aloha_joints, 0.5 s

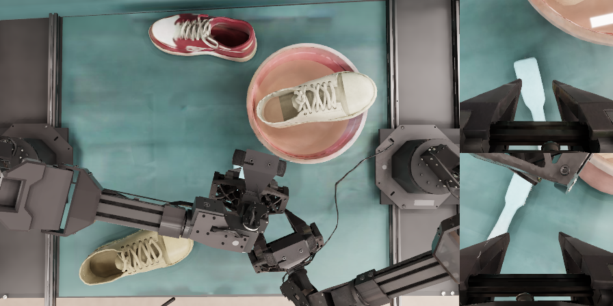R joints 40 20 16 -47 78 127, -114 -105 96, 70 29 -66, 39 -92 1, 56. L joints -13 37 -26 30 82 -95, -16 -53 107, 48 -8 -88, -21 -98 -3, 33. Camera 4 -9 854, 3 0 -100, 0 -100 0
[-0.233, 0.644, -0.452, 0.526, 1.438, -1.666, 0.48, 0.695, 0.353, 0.284, -0.812, 1.356, 2.224, 0.80]

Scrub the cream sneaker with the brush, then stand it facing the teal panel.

[-0.143, 0.511, -0.318, 0.505, 1.185, -1.277, 0.47, 0.589, 0.414, 0.210, -0.794, 1.383, 2.225, 0.80]
